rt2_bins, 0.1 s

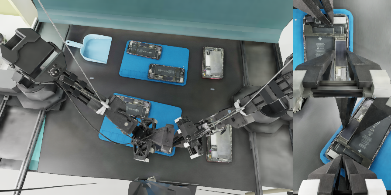R -181 -107 21, -33 67 -66, 90 44 -1, 0. L -195 -39 24, -9 -44 -89, -99 13 4, 18. Camera -320 -8 778, 39 2 -92, 10 -99 2

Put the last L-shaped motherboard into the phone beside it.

0 128 128 128 128 128 128 255 127 128 129 127 128 128 237
